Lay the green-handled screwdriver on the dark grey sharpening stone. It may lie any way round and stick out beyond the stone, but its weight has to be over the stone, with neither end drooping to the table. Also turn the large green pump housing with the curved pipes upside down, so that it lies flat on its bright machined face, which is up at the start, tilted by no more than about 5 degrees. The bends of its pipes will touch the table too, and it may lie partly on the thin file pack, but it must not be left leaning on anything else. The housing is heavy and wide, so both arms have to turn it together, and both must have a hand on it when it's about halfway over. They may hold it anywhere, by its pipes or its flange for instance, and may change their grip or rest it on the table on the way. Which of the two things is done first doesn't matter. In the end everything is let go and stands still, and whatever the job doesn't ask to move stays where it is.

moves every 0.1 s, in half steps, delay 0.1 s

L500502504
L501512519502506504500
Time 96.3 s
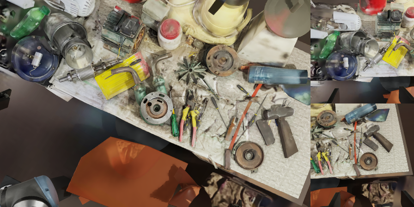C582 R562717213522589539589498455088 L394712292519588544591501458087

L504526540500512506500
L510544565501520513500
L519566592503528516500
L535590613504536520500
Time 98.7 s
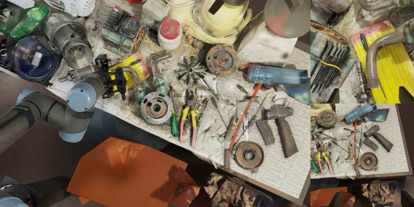C582 R562717213522589539589498455088 L459799323515587547513546412087

L507508495
L504504498
hold
hold
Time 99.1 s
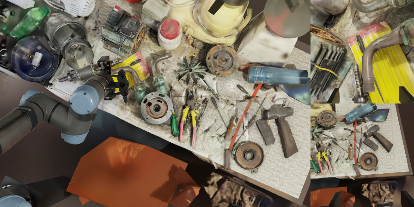C582 R562717213522589539589498454088 L459800322515586548512546412087

R499500507
R495500530502504504500
R490500565501508508500
R482502607502512514500
R471508653501516519500
R461518696502522525500
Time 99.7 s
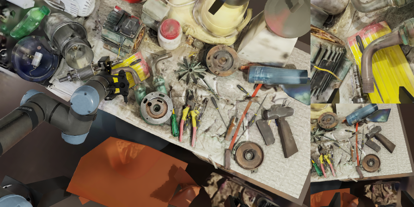C582 R560718224519590538587502450088 L459800322515586548512546412087

R448536737501526528500
R456532694501522523500
R444552717500524526500
R430576740499526529500
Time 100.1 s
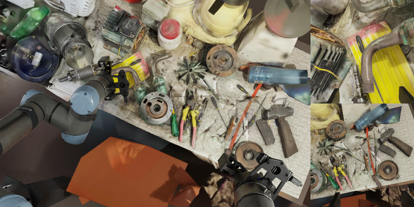C582 R556721247514592537582510443088 L459800322515586548512546412087

R441566694499522522500
R425594723498526527500
R407624743497530529500
R422606696497524523500
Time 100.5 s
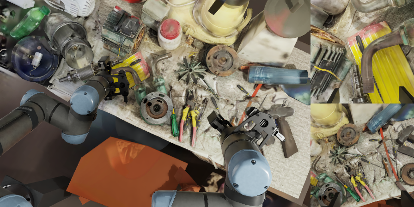C582 R546733277507593535572519434088 L459800322515587548512546412087

R405638716496528526500
R427606657497520519500
R408640678494524522500
R389674690493528525500
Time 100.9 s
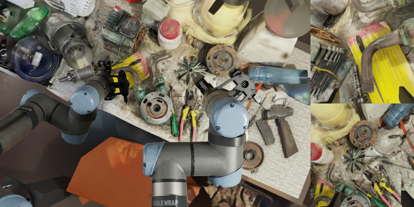C582 R536747299502594533563524426088 L459800322515586548512546412087

R409648654493524520500
R394678660492526523500
R385696655492528523500
R408660621493522518500
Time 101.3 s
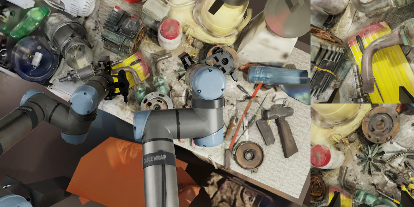C582 R525765316497595530554527420088 L459800322515586548512546412087

R401674616493522518500
R403676604492522517500
R405678594492522517500
R414662580491520515500
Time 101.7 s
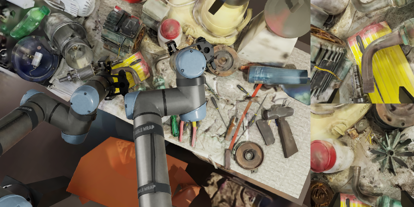C582 R512789332492596527542528414088 L459800322515586548512546412087

R434628558494514511500
R455586537495510509500
R472552521497506503500
R485528511
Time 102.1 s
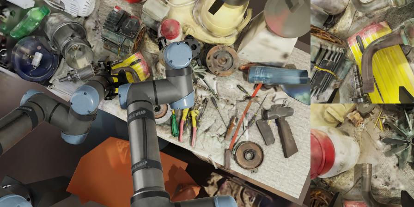C582 R506801337490596525537527411088 L459800322515586548512546412087

R492514506
R497506503
R499504503
hold
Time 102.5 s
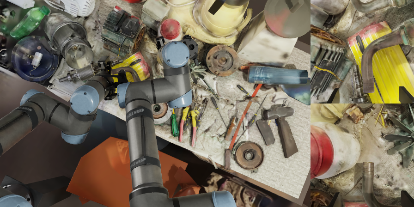C582 R505802337490596525536527411088 L459800322515586548512546412087

hold
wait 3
R500510504501500502460 L502510506500500500460
R500522506501500502460 L505522511500500500460
R500532511500500500460 L505532517500500500460
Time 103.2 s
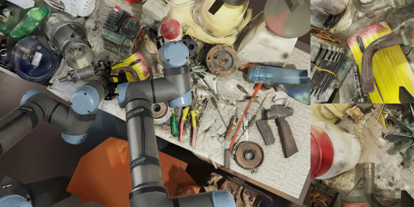C582 R505803338490596525536527411088 L460800322515586548512547412087

R501540513 L507538521
R502532510500500500460 L505530517500500500460
R502534510500500500476 L506532519500500500476
R499536509500500500490 L506534519499500498490
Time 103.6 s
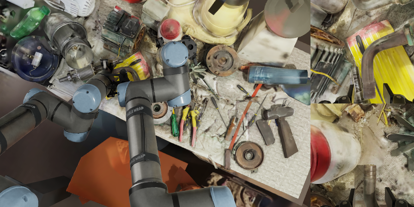C582 R505808339490596525536527411044 L460804325515586548512547412044

R498540510500500500490 L507538521499500498489
R498544512 L507542523
R498540510 L507538521
R498536510 L506534519
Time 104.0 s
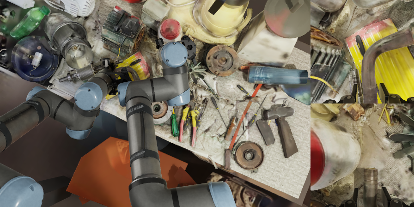C582 R505812340490596525536527411037 L461809327516586548513546412036

R497532508 L505530517
R498522505500500500463 L503522512500500500463
R499514503500500500463 L503514507500500500463
R499508503500500500463 L502508504500500500463
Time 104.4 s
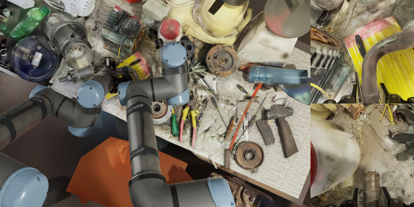C582 R504815341490596525536527411037 L462811329516586548513547412036

L501508502
R498502501500500500473 L496506491496502502471
R500500500500500500473 L500500500500500500476
R500500500500500500473 L500500500500500500476
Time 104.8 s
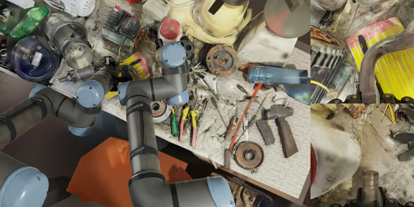C582 R504816342490596526536528411027 L461810330516586549513547413024

L501500502500500500476
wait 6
R496500495 L496500495
R492500491 L492500491
R487500486 L487500486
R486500482 L484500483
R487500484 L487498486
R489500483 L486498488
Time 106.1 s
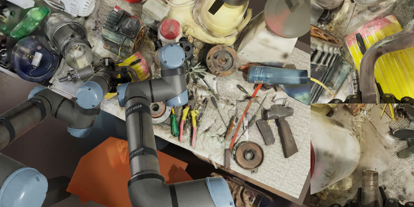C582 R503816340490596526536528411027 L460811328516586549513547413024

R489500485 L487498490
R489500485 L487496490
R489500485 L487496490
R489500485 L487496490
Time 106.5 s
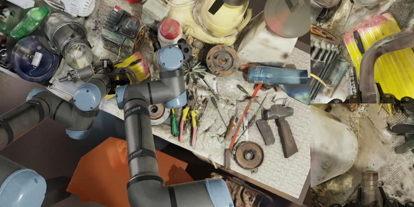C582 R502816339490596526536528411027 L459811326516586548513547413024

R490500487 L490496491
R490500487 L491496493
R493500488 L491496495
R494500492 L494496496502500499514
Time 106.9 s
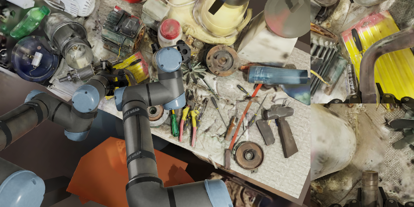C582 R501816338490596526536528411027 L458811325516586548513547413024

R495500493 L495496498502500499508
R496500495 L496496500502500499508
R498500494 L496496502502500499508
R498500494 L496496502500500500507
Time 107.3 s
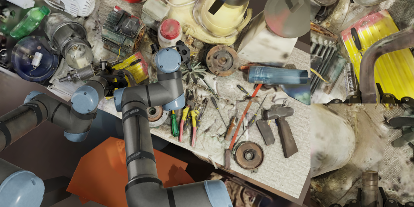C582 R500816338490596526536528411027 L458810325516586549513547413033

R498500494
R498500496
R498500496 L501502497
R498500496 L501502497
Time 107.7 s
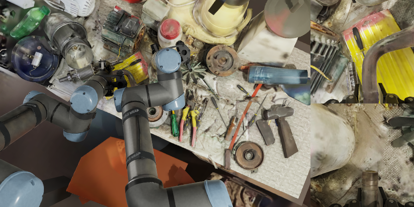C582 R500816338490596526536528411027 L457810325516586549513547413031

R498500496
R498500496
R498500496
R498500496
R498500496 L502502499496498502500
R498500496 L502504499490496502500
R498500496 L502506499486496502500
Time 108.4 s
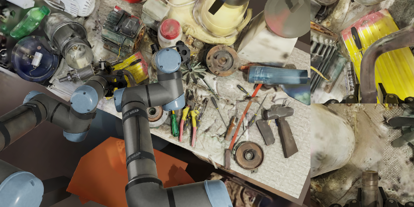C582 R500816338490596526536528411027 L457810325516587548513546412031

R498500496 L500506500482496503500
R498500496 L500506500482496503500
R498500496 L500508500480496504500
R498500496 L498508501479494502500
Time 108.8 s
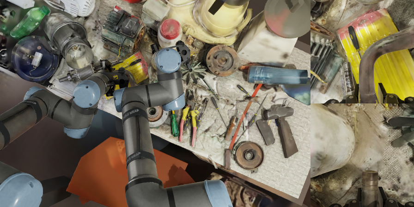C582 R500816338490596526536528411027 L458811325514590541514539409031

R498500496 L500508500479494502500
R498500496 L500508500479494502500
R498500496 L500506500479496502500
R498500496 L498504501484496503468
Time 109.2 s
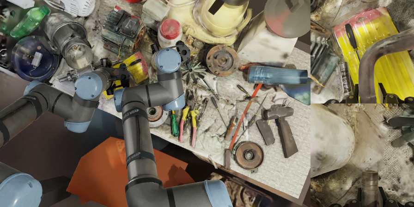C582 R500816338490596526536528411027 L458812324512594533516531406031

R498500496 L498502501490498502468
R498500496 L498502501494498500468
R498500496
R498500496 L499500503498500501476
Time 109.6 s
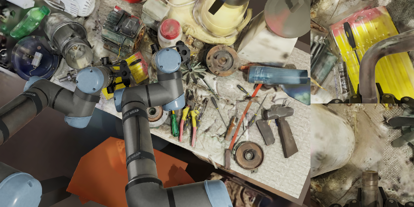C582 R500816337490596526536528411027 L458813324511595529516527405023

R498500496 L499500503500500500476
R498500496 L499500503500500500476
R498500496
R498500496
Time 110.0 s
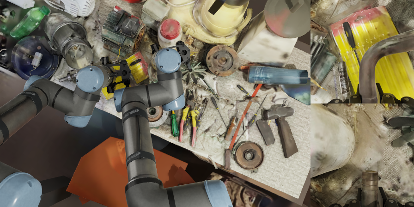C582 R501816337490596526536528411027 L458813324511595528516526405023

R498500496
R497500497
R497500497
hold
R497500497
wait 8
R497500497
hold
R497500497500500500514
R497500497500500500505
R497500497500500500505
R497500497498500501505
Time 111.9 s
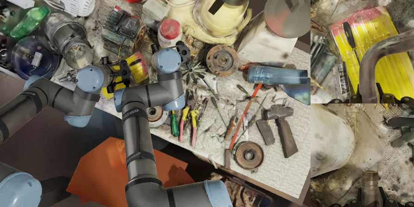C582 R501816337490596526536528411028 L458813324511595528516527405023

R497500497498500501505
hold
hold
hold
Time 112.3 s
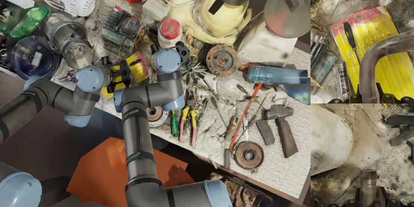C582 R500816337490596525536527411032 L458813324511595529516527405023

hold
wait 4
R510500504
R521500509500504500500
R520502507500504500468
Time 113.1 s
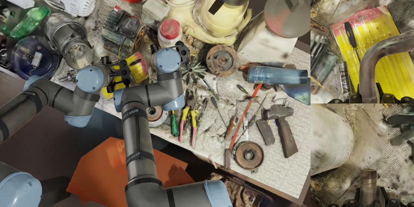C582 R500815337490596526536528411032 L458813325511595529516527405024

R518504506500502500468
R510508502500502500468
R506508500
R504508498498500501474
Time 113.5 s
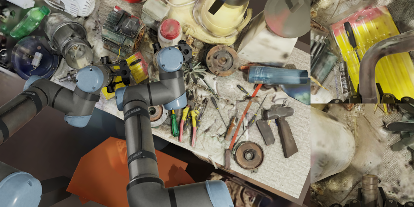C582 R502815338490596526535528411027 L458813325511595529516527405024

R504508498500500500474
R504506498499500498474
R504506498
R504506498
R504506498
R504506498
R503496497500500500490 L498490496503500501490
R500484496501498502490 L498478494
R500478496503498503490 L495470493505498502490
R500466496504498505490 L497460493507498501490
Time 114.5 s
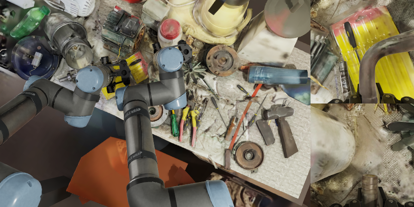C582 R502815338489596526535528411027 L458812324510595529516528405023

R502456495506498504490 L498456494507496501490
R502458495506498504490 L498458494507496501490
R503454497506498504490 L498456496507496501490
R503452497506496504490 L500454496508498503490
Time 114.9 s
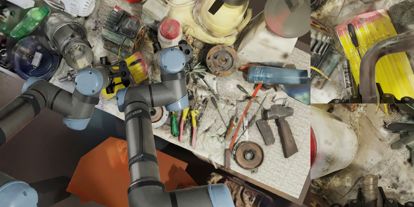C582 R502810337487595528535531412026 L457806323509594532517531406023

R501454497506496504490 L501458497507498501490
R504452498506496504490 L503456497507498501490
R504450498507496506490 L505454496507498501490
R504448498507496506490 L506452498509498501490
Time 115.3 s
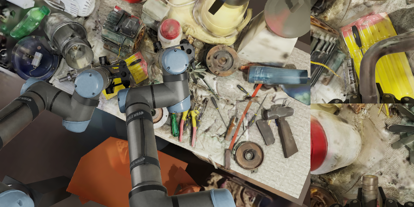C582 R502805337485594530536534413026 L457802323508593535518533407023

R504446498507496506490 L507450497509498501490
R506444498507496506490 L507448497510496502490
R506444498509496505490 L507448497510496502490
R506442498509496505490 L509448496510496502490
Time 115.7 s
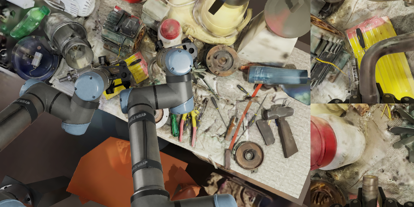C582 R503800337482593532537536414025 L458797323507592538519536409023

R504448498509496505490 L508452499509498501490
R506448500509498505490 L511452500509498501490
R508448499509498505490 L513452499509500501490
R510446498509498505490 L515452500509500501490
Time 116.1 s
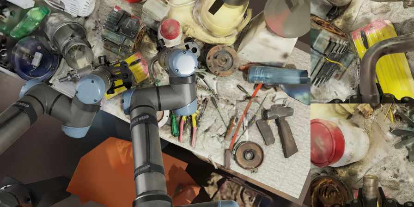C582 R503794337480592534537540416025 L458792322506591541519539410023

R512446497509498505490 L515450500509500501490
R512444497509498505490 L515450500509500501490
R512444497509498505490 L515448500509500501490
R512444497509500505490 L518448501511500500490
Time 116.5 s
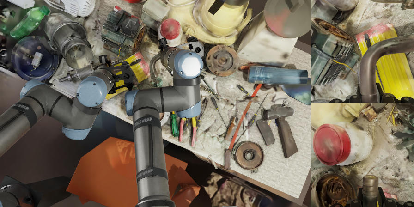C582 R505789336478590537536543417025 L460786322505590544519542411023

R509450496507500506490 L515452500509500501490
R513450495507500506490 L518454501510502498490
R515450494509500505490 L518454501510502498490
R517450493509502507490 L520454502510504498490
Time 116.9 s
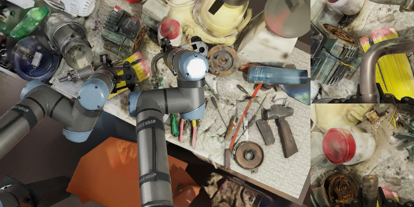C582 R507783336476589540535546418025 L462781322505588547519546413024

R518448492509502507490 L522452501511504500490
R518448492509502507490 L523452503511504500490
R520448491509502507490 L523452503511504500490
R518448490509502505490 L523452503511506500490
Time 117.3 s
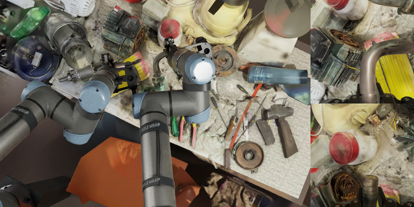C582 R509779335474587542533549420025 L464776322506586550517549415024

R516452491509502505490 L522456501511504500490
R517452489510504504490 L522456501511506500490
R519454488510506504490 L522456501513508499490
R520454485511506506490 L525456502512508497490
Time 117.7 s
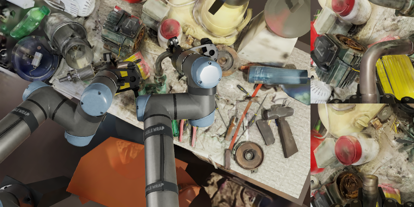C582 R512774334473585546531553421025 L466772322506584553515552416024

R521452483511508506490 L525456502514510496490
R521452483511508506490 L525454502514510496490
R523452482511508506490 L527454502514510496490
R522452480511508506490 L527454502514510498490
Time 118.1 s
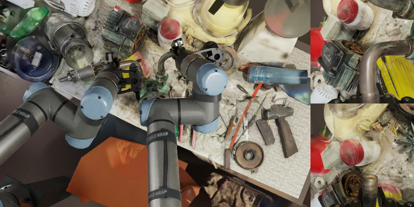C582 R515769332473582551527557422025 L468767322509581558512556418024

R517460484510506504490 L522460501512508497490
R516460480513508505490 L520462500514510496490
R514460477513510505490 L518464501514512496490
R514460472515510505490 L518464501516516496490
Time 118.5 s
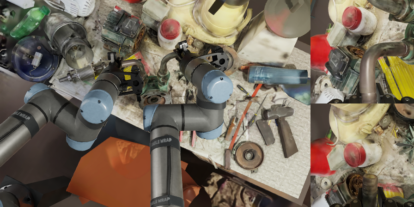C582 R517765329473579555523561424025 L471763323512578561510560421024

R513460469515512505490 L519464499517516495490
R515460468515514505490 L519464499517518495490
R510464472513512505490 L514468498515514494490
R510470476512518503490 L515472509514520496490
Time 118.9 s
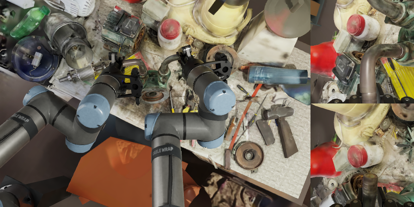C582 R519761326475576560519565426025 L472761322517575564506564424024

R509474479512524502490 L513478521514524498490
R507478482512526502490 L512480528513526501490
R506482482511528500490 L512484534513526501490
R506484482511528500490 L513488536512526502490
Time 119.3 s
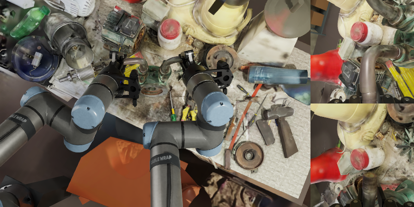C582 R521759323481573566510568428025 L474759325524571566497568427024

R505484485509528501490 L512490534512524502490
R503486486509524501490 L511490532512522502490
R502484488509522501490 L512490529511520500490
R502484490508520499490 L512490528511518500490
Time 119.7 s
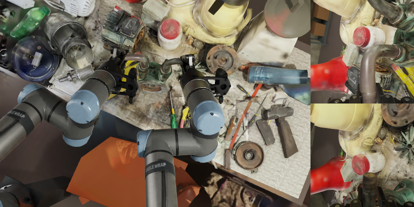C582 R521759322488571569503570429025 L475758328529569566491571430024

R501484491508518499490 L513490525511516500490
R501486493508518499490 L512490523509516501490
R501486493508516499490 L511490521508514499490
R501486493506514500490 L510490519508512499490
